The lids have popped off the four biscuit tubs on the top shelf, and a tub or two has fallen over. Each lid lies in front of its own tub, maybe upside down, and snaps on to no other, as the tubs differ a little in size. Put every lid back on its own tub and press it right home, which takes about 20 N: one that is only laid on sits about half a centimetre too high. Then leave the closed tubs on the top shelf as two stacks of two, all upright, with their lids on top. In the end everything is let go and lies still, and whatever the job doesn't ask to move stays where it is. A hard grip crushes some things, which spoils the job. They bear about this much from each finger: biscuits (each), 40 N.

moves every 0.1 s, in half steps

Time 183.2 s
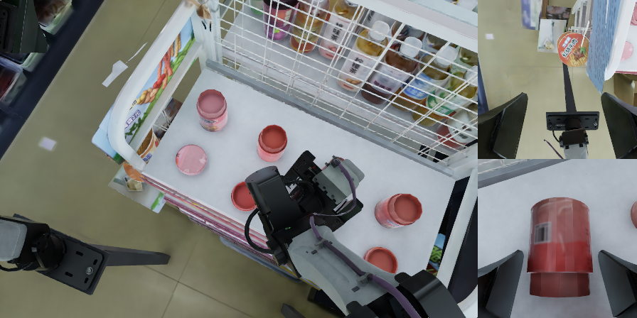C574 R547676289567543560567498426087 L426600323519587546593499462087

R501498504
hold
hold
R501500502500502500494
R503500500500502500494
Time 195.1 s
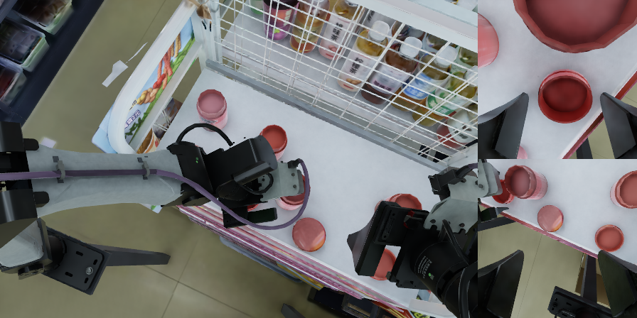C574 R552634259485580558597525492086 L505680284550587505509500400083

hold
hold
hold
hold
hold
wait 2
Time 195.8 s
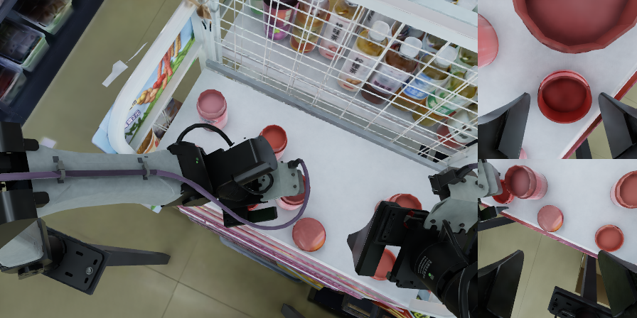C574 R552634259485580558597525492086 L505680284550587505509500400081

hold
hold
L500500500500500500460
L500500500500500500460
L500500500500500500460
L500500500500500500460
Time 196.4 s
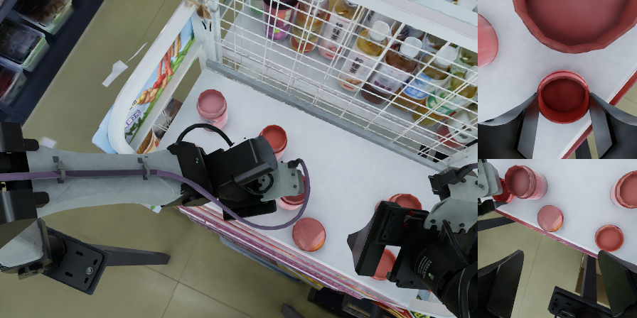C574 R552634259485580558597525492086 L505680284550587505510500400056

L500500500500500500460
L500500500500500500460
L500458497
L499416493498500497490
R490490523518494504500 L506382485479496483490
R482478545535488506500 L518348481462492468490
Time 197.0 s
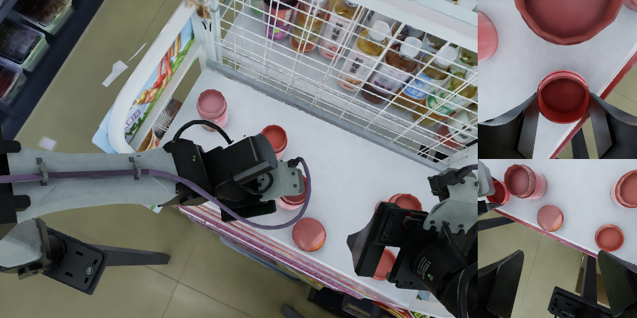C574 R552635258485579559597525492086 L505674282551586501510496401056

R470464569559478510500 L520356480445488456490
R459446591580470514500 L510380484436484454490
R452438594591466515500 L509398483429484454490
R449430591597462513500 L517400479424484453490
R452422584595462511500 L535408483422484452490
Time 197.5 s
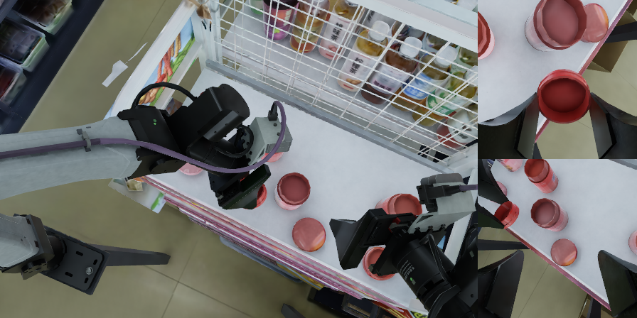C574 R545636268470552580594531515086 L507659282571568482520456413056

R453414576594462510500 L549412487420484453490
R455406563589464509500 L559402494422486452490
R457402552587464508500 L566398499420486453490
R460402539582466507500 L561396503421490455490
R464406528578466505500 L556392509424492458490
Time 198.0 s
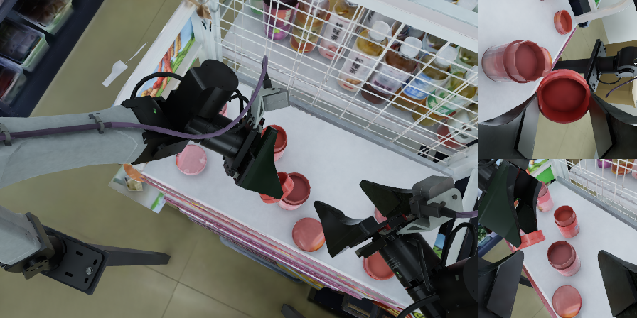C574 R539631276454519587588527540086 L517648282587540470517420443056

R466410519572468501500 L546392513428494460490
R469412512570470501500 L536394517432496462490
R473424508558474500500 L532386521438498463490
R478440505548478500500 L531376526443498461490
R482450504540484499500 L525386526449498464490
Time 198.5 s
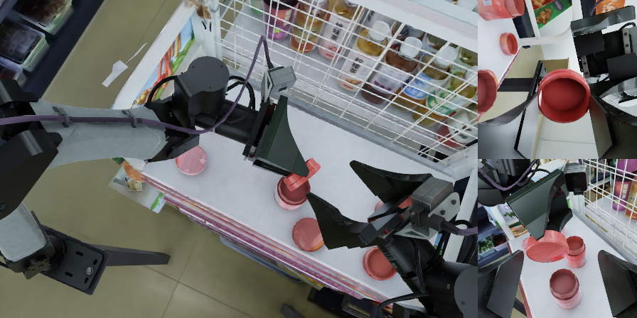C574 R535626280442493581579516559086 L526634285594507467503401488056

R485462504532488498500 L522396528453498466490
R487468503524490499500 L520416525465500472490
R487474503520492500500 L519436524474500477490
R487480503514492499500 L510458515483498485490
R485486504512492499500 L500478510491498492490
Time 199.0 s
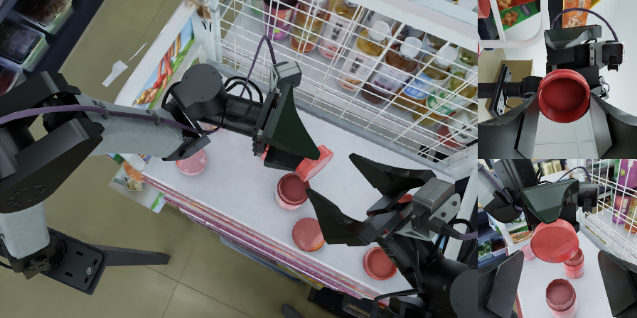C574 R534624282440487579578512561086 L529628287594492467496401511056

R486486501510492500500 L499480511497496492490
R487486500510494500500 L499486511501496494490
R490482500510494500500 L500488513501496494490
R490484500509494498500 L500492513502494496490
R492486499509494498500 L500492513502494496490
